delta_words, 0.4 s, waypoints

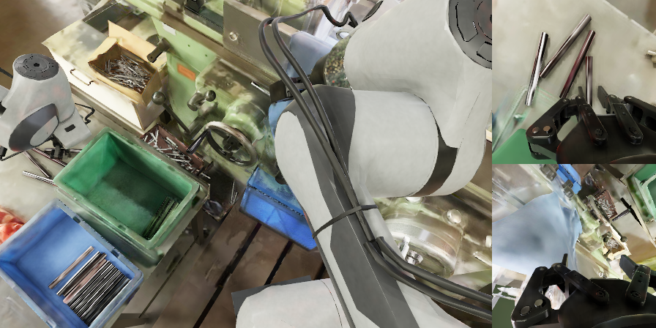R 146 447 344, -12 88 46, -97 -2 -22, 88. L -398 834 405, -21 98 0, 0 0 100, 30. Camera 848, 10 90 42, 99 -11 0

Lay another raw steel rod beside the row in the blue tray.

R open 1 L up 1 near 2 tipaway 0 close 30
